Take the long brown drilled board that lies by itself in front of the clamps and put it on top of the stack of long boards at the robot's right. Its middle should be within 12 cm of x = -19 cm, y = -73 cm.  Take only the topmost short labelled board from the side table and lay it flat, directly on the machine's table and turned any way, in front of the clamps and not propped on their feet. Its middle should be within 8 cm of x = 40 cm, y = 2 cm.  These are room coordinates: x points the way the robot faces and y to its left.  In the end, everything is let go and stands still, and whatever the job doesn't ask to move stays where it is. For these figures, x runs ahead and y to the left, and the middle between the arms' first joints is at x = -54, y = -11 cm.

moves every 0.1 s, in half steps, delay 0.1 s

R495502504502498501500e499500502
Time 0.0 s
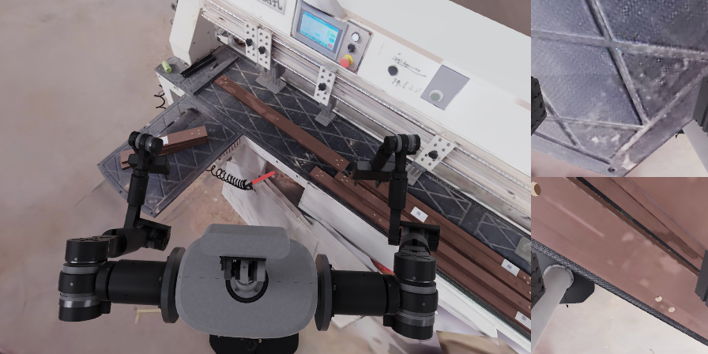C563 R606794391502600497600498493080e625778333 L387806404498600501600502495080e384787337

R481506516502490504500e497498505 L507502500
R464510534504480509500e493494512 L508502498
R446516549506470513500e490490515 L506502499
R427518561509464515500e487486520
R410520569512458519500e485484524
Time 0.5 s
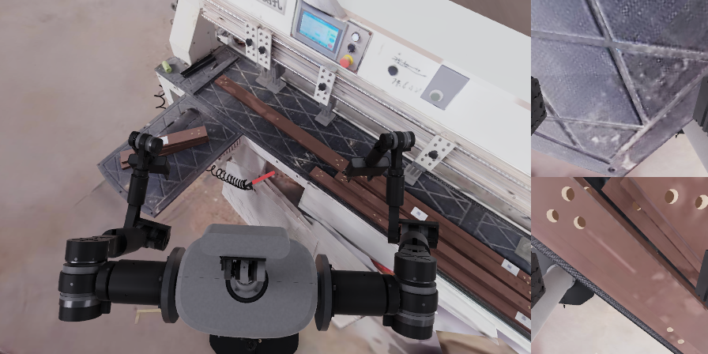C563 R596798402493600503599507514080e623776335 L387806404498600501600502495080e384787337

R393520573511456524500e482480529
R381520574515456526500e483476532
R373518576518456528500e483474532
R368518571518458528500e481470535
R367514570521462527500e479468537
